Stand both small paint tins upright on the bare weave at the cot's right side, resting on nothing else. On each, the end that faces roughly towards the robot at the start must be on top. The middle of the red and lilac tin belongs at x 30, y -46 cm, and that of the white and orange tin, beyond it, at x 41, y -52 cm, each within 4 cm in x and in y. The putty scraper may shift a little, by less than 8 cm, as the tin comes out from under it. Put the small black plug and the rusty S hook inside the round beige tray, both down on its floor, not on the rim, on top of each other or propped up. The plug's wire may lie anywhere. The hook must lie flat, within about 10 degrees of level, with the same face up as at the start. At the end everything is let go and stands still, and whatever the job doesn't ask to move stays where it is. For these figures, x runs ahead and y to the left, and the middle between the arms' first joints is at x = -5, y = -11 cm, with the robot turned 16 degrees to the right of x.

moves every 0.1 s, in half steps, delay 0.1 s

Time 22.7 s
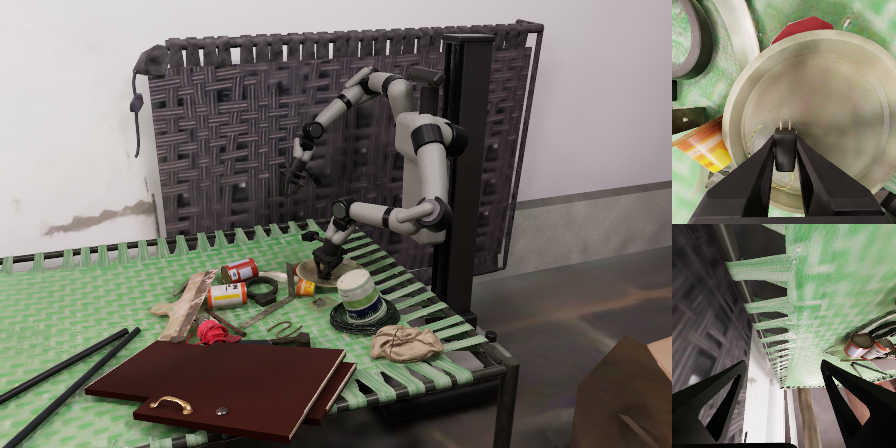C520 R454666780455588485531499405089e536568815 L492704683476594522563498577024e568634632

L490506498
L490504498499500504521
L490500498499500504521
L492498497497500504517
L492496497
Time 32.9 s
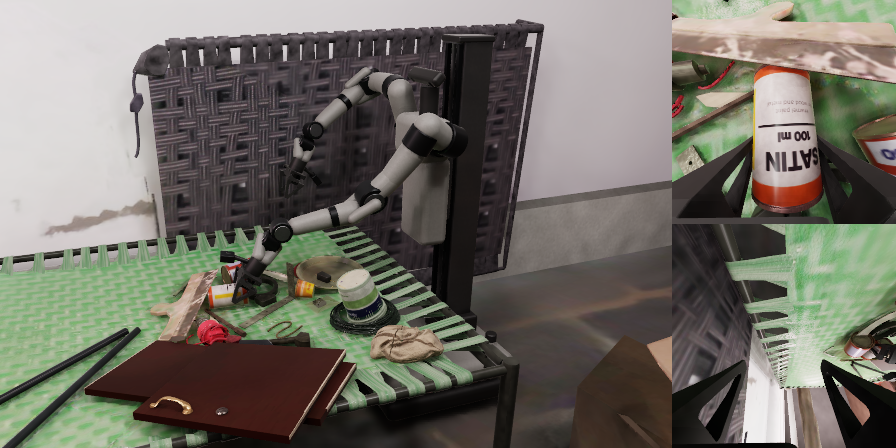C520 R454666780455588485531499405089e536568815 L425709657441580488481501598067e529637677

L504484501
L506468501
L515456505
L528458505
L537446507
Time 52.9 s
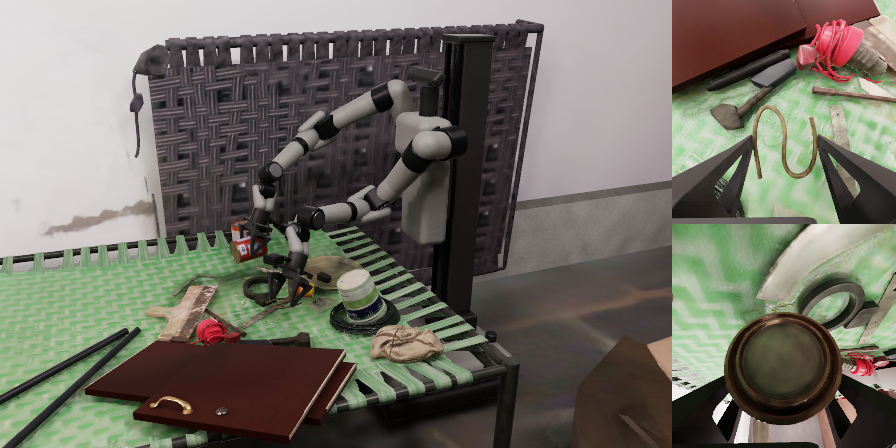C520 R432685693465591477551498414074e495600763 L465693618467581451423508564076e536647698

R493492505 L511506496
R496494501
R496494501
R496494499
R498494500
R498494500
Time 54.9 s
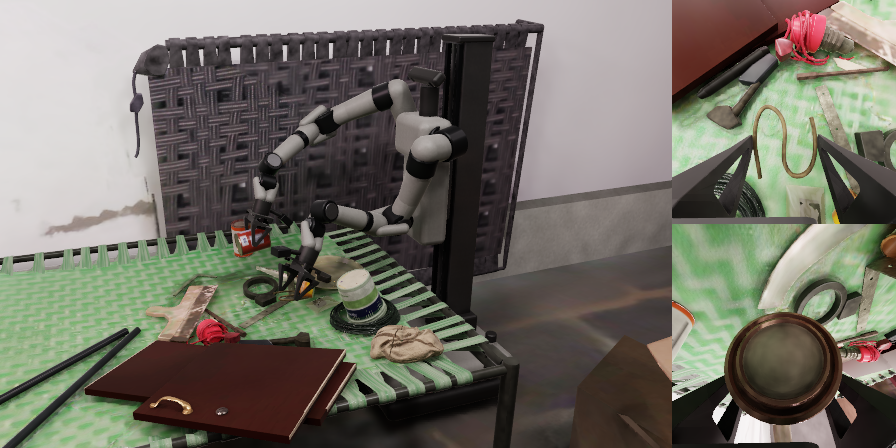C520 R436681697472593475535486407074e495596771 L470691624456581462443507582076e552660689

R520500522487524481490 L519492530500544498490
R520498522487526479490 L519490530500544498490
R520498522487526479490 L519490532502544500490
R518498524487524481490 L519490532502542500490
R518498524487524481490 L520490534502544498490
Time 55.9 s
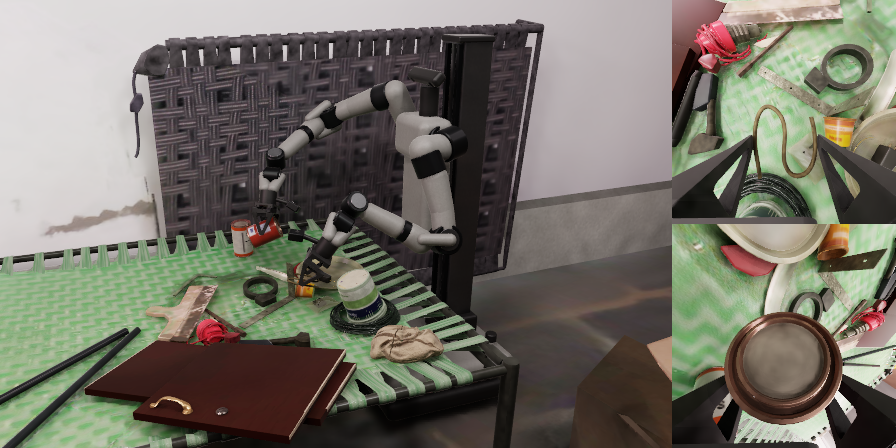C520 R445678707490592462485461409074e500594786 L479685639443582502511505599076e582660653

R518506526487524479490 L522496538500544498490
R516506525487524479490 L523498539503544496490
R516506523487524481490 L522496536502542498490
R514506523485524481490 L522496536500542500490
R514506523485524479490 L523498541500544498490
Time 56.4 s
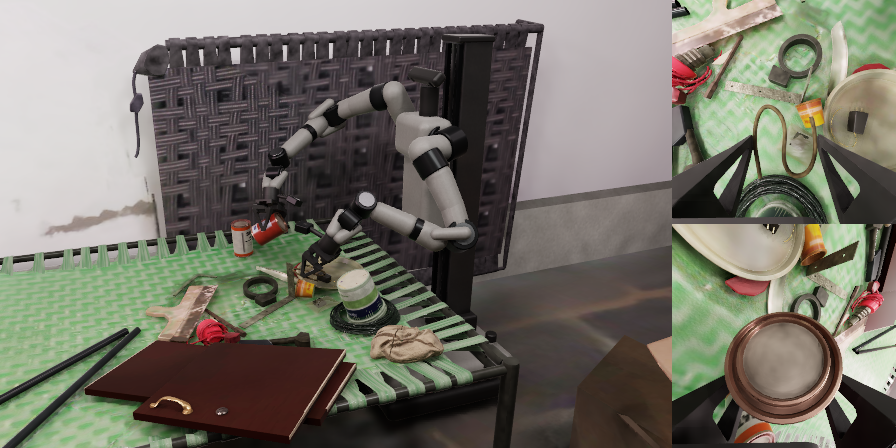C520 R449677713498588452458456421074e503594794 L483683649449582524549505587076e591653641

R511508526485526479490 L523500541500544498490
R512506524485524481490 L522498538498542498490
R510506524485524481490 L521500540498542498490
R508508524487526481490 L521500542498542498490
R508508524487526481490 L521502542498544498490
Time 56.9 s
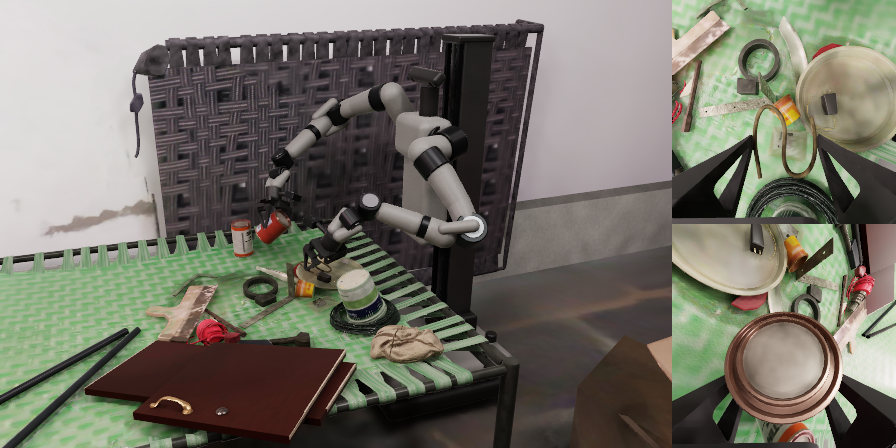C520 R451678718501583444437457435074e506594799 L488683657459583538574506567076e594647635

R508508524485524481490 L522504545498544498490
R508512526485524479490 L521506542496542497490
R505512527485524479490 L521508540496542497490e487462471
R501510527485526481490 L519508540494542499490e481460472
R499508528485526483490 L516506535494542499490
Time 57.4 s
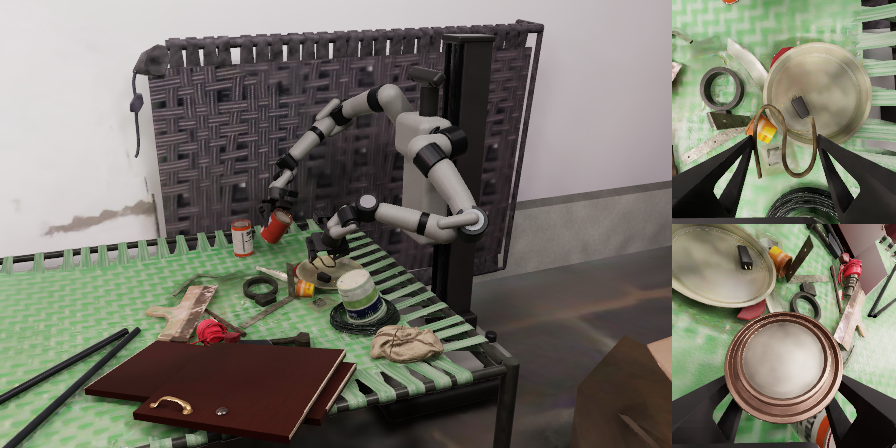C520 R453679724503575434417465457074e509595803 L493684669477584549594507532076e593640630

R497510530485526481490 L515508539494542501490
R497510528485524481490 L516512537492542501490
R497510528487524481490 L517512542492542501490e469480490
R499510528487524481490 L515510541492542501490e465478492
R497510530487526481490 L510506536491540503490
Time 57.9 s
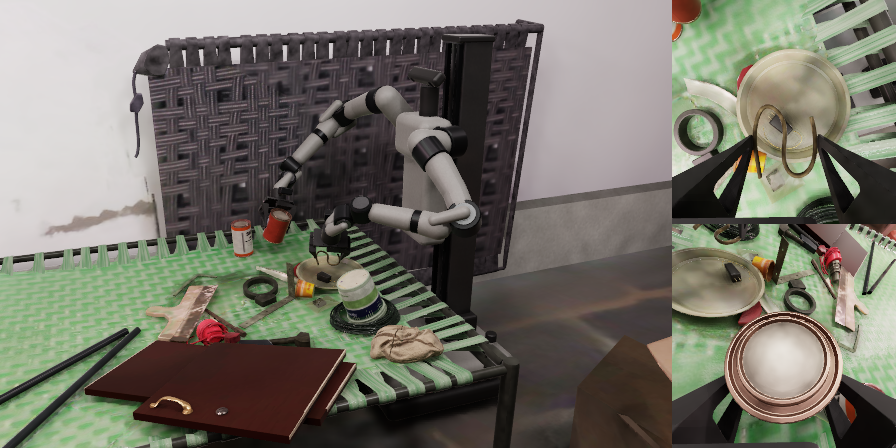C520 R452681730500568426406475477074e512596806 L497686680493586550600508500076e587636628

R496512532487526481490 L510510534489540502490
R497512530485526483490 L515512543492542501490
R497512530485524483490 L515512543492542501490e455484502
R497516530487524483490 L511514541492542501490e451478501
R494518531487524481490 L507514538491542504490
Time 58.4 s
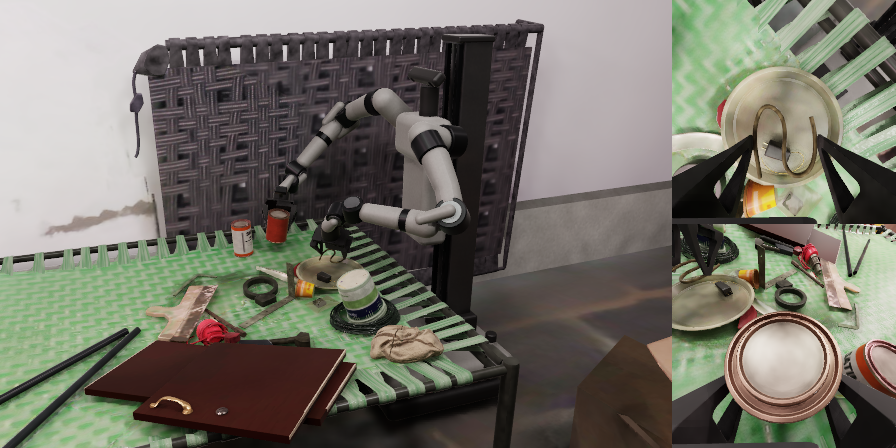C520 R452684737494559420400490500074e514598809 L501689691510589545593508465076e579634629

R494530523490518486490 L506528534493534505490
R493536519493512493490 L507540528494526501490
R497530508495506495490 L513538521494518497490e472494507
R498522498494502497490 L506532509496510499490e478486500
R497518495 L496524501
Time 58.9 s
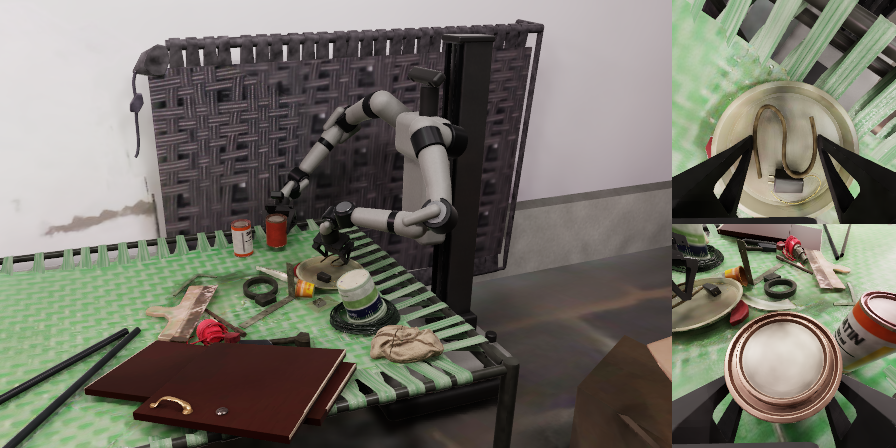C520 R451691743490556418401500512074e514602809 L505698699519590538582507443076e572635631

R494516497 L493526495
R500518498 L500524502
R501514496 L500520502e491496503
R501508496 L502516502e490492500
R500506498 L504512501
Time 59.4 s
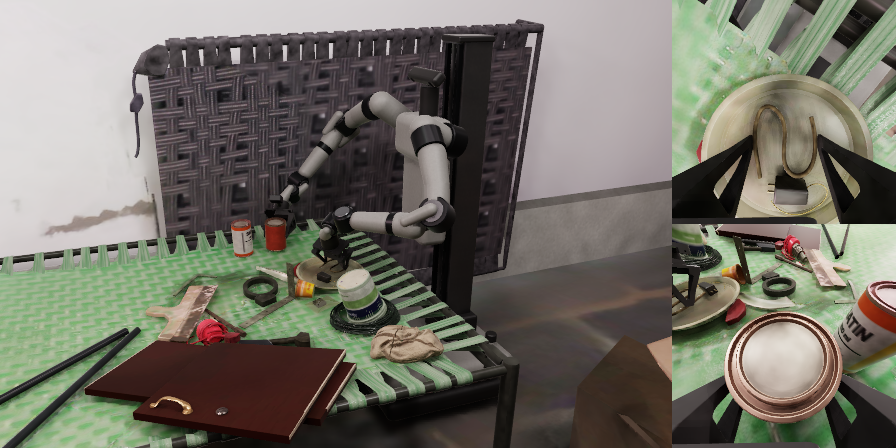C520 R450693742489555417401501514074e514605808 L503702698517591538583507444076e570634632

R502508498 L498508500
R502510498 L500512502
R503512496 L502514502
R500512498 L502514502
R501508496 L502512500
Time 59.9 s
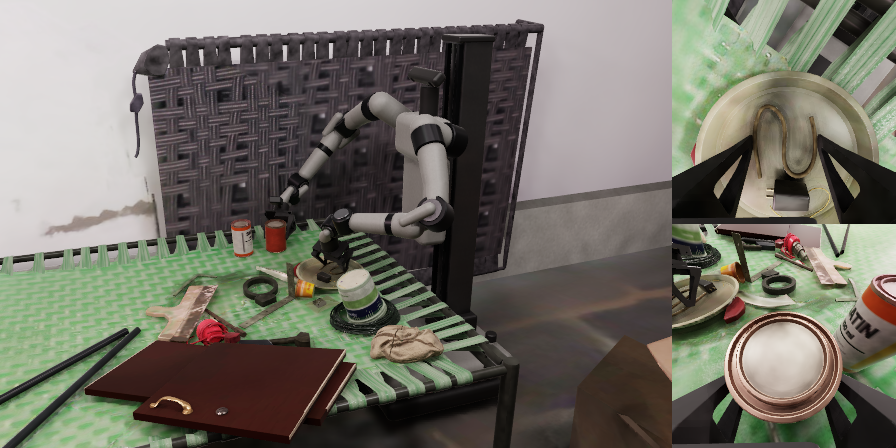C520 R450695742489555417401501514074e513607807 L502703698517591538583508444076e569634632

R504506499 L504508501
R504506499 L504506503
R504506499 L504506503
R504506499 L504506503
R504506501 L504506501
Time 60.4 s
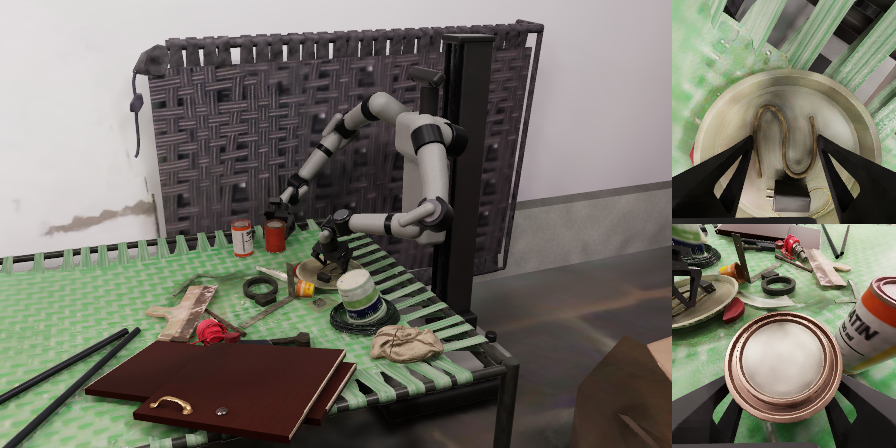C520 R449695742489554417401500513074e513607807 L502704698516591537583508444076e569634632

R504506501 L504504501
R504506503
R504506503
R502504502
R502504502
R502504502
R502504502502500500517 L500500500500500500514
R502504502502500500517 L500500500500500500513
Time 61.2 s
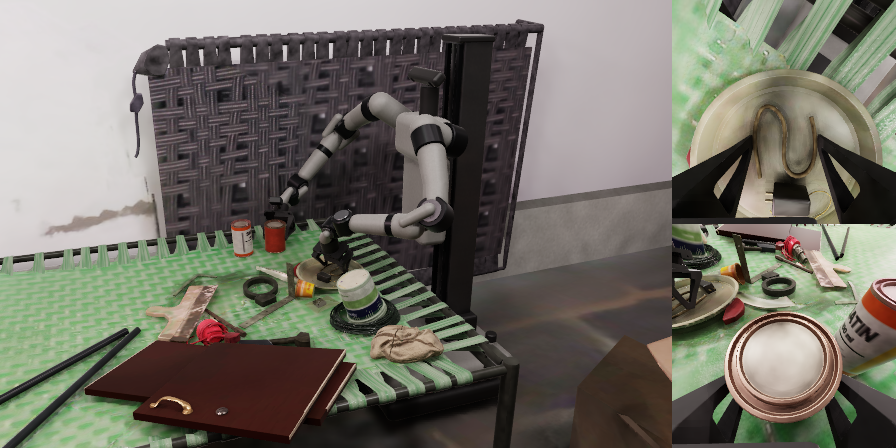C520 R449695742489554417401499513075e513608807 L503704698517591537582508444077e569634632

R502502502500500500515 L500500500500500500510
hold
R496496499
R496496497
R498496498
R500490512 L500490500
R501484527 L500478500
R503478537 L500466500
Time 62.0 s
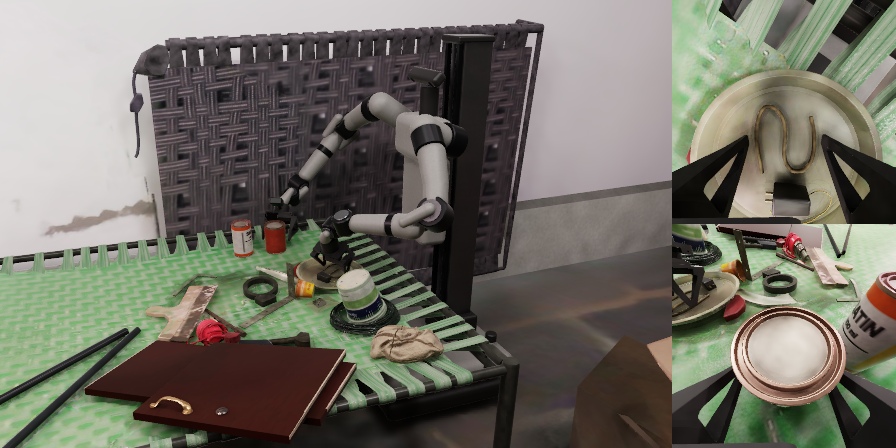C520 R450695744489555417401499513090e514607808 L503704698517591537582508444087e569634632

R505478538 L500462500
R507476540 L495452493
R506472544 L494444487e491458480
R508450546 L491430482e488444476
R511426543 L484420475
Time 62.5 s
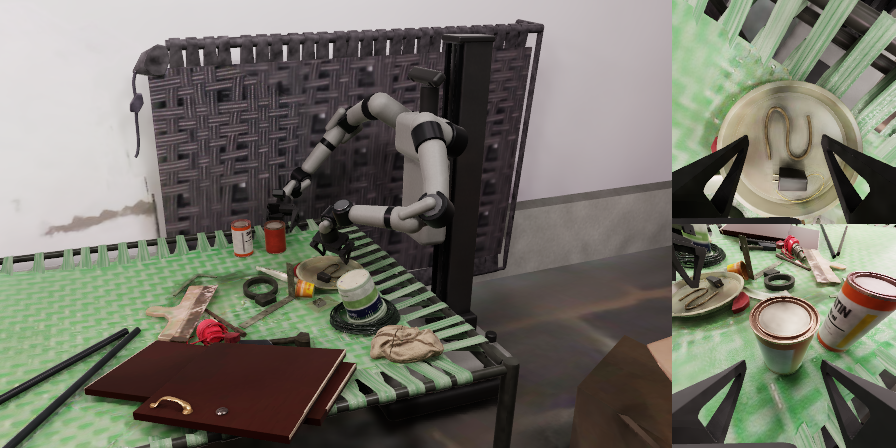C520 R452691754489555417401500513090e517601811 L502694698517591538582509444087e569629629

R503400527 L486418477
R499390516 L490424478
R499428506 L491450480
R499472506 L497478491e495474493
L503494496e496482497
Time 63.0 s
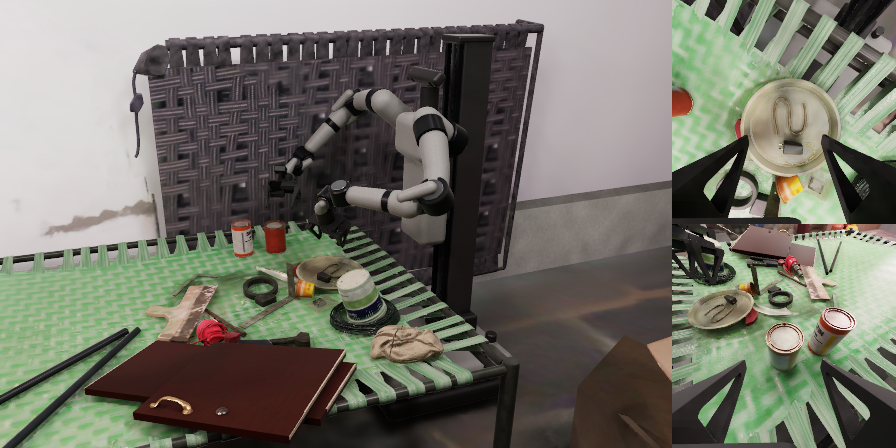C520 R452671758489554417401498512090e523587815 L499679694516591538582509443087e567619625

R504502501 L501496496
L497496495
L498496498
hold
hold
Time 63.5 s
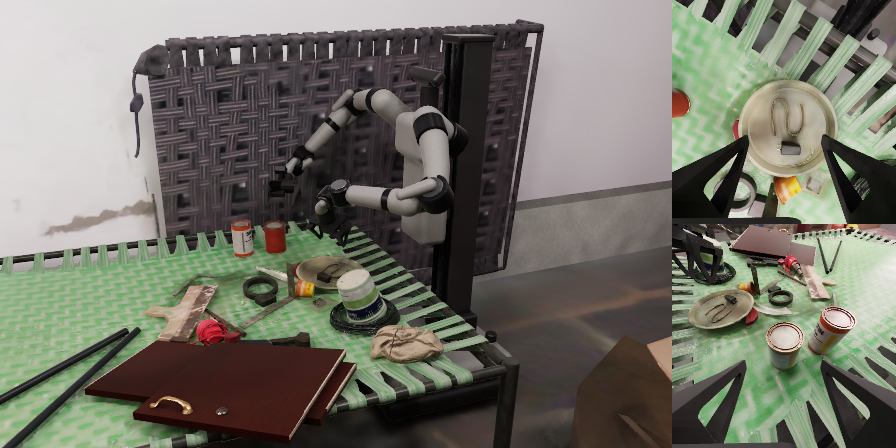C520 R453671758489554417401499512090e523587815 L500679694517591537582508443087e567618625

hold
hold
hold
hold
hold
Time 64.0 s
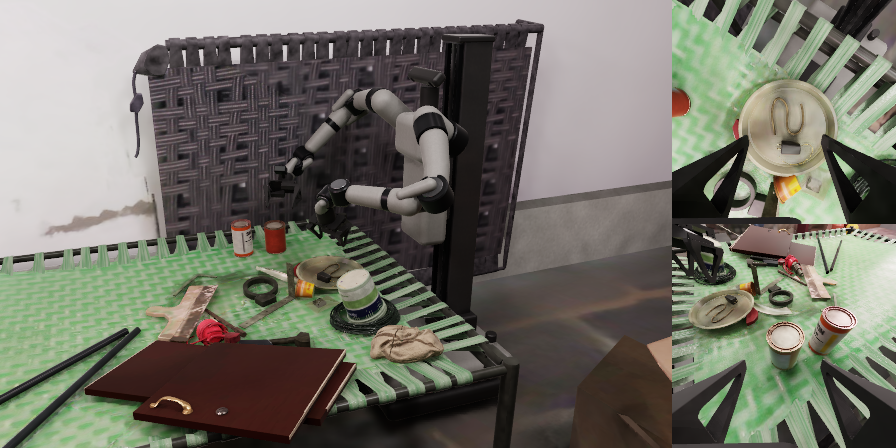C520 R453671758489554417401499512090e523587815 L500679694517591537582508443087e567618625

hold
hold
hold
hold
hold
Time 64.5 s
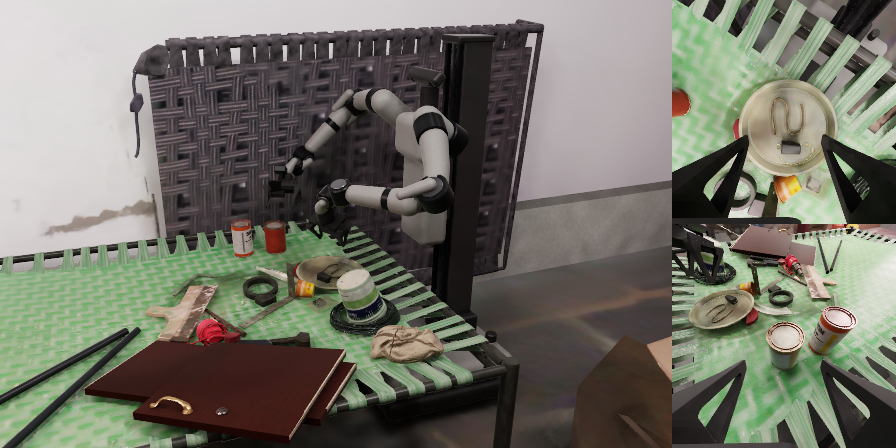C520 R453671758489554417401499512090e523587815 L500679694517591537582508443087e567618625

hold
hold
hold
hold
hold
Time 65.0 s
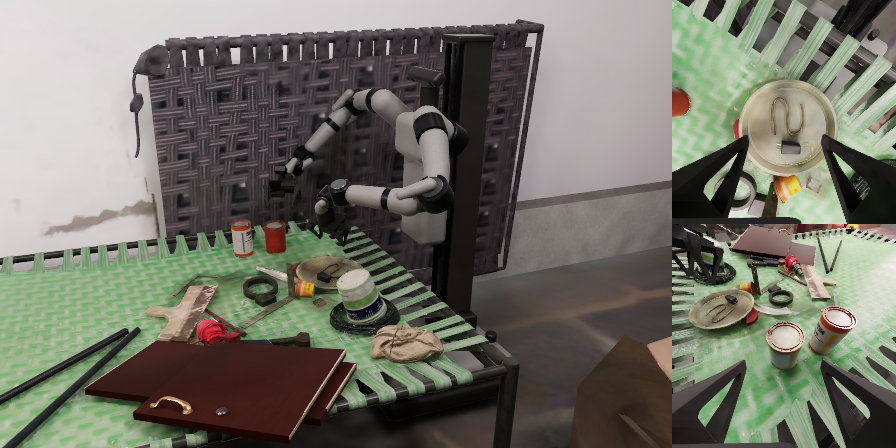C520 R453671758489554417401499512090e523587815 L500679694517591537582508443087e567618625

done
